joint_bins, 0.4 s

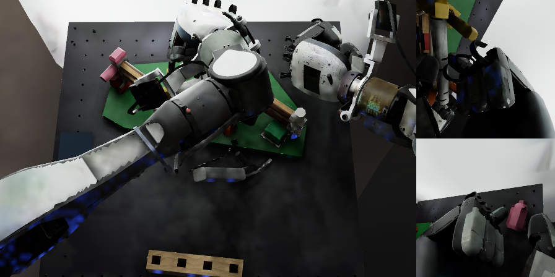R joints -39 -84 112 -56 42 -81, 644 -225 36, 47 -15 -87, -30 -96 0, 34, tips 40 100 67, 43 41 73, 23 74 2, 36 73 -13, 47 71 -29. L joints 5 -110 101 60 67 2, 549 -15 117, -1 -15 -99, 96 27 -5, 12, tips 35 -91 74, 32 -50 76, 25 -73 17, 41 -70 5, 56 -67 -8. Camera 153 -24 854, 38 1 -93, -4 -100 -3

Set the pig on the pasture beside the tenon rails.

126 125 132 129 130 127 0 128 124 127 128 131 127 128 128 128 128 128 128 128 128 128 128 128 128 128 128 128 68 128 126 129 128 129 128 128 128 128 128 128 128 128 128 128
